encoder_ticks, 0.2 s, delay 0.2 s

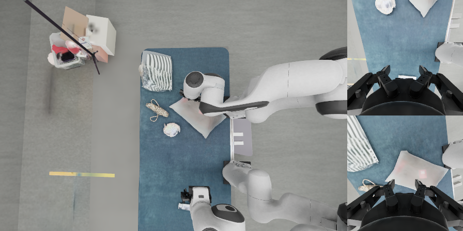R joints -5 -27 1 -156 2 126 58, 350 -272 214, -7 3 -100, -95 32 7, 60. L joints 1 -41 -1 -153 1 112 44, 332 251 312, 1 2 -100, -100 -1 -1, 85. Camera 449 -99 1078, 0 -7 -100, -100 -3 0
1994,1745,2055,269,2075,3479,2703,60,2054,1582,2037,312,2058,3322,2548,85

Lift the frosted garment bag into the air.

1968,1896,2052,280,2116,3581,2791,60,2054,1582,2037,312,2058,3322,2548,85
